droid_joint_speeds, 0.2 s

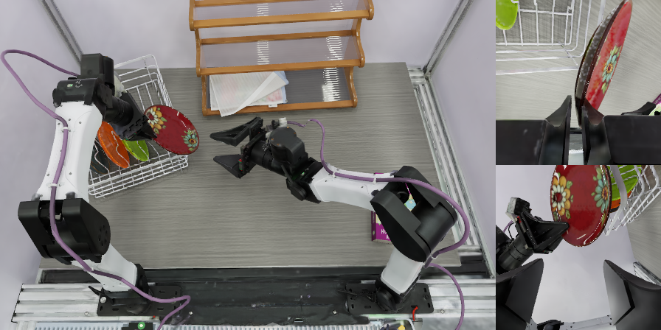R joints 44 99 55 33 -12 102, 320 99 211, 55 82 -19, -32 0 -95, 65. L joints 3 94 97 -68 12 -32, 354 267 228, 41 -20 -89, 44 -81 38, 8. Camera -154 5 958, 49 3 -87, 0 -100 -4

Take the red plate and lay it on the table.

[0.00, 0.00, 0.00, 0.00, 0.00, 0.00, 0.29, 0.03, -0.04, -0.15, 0.09, 0.25, -0.01, 1.00]
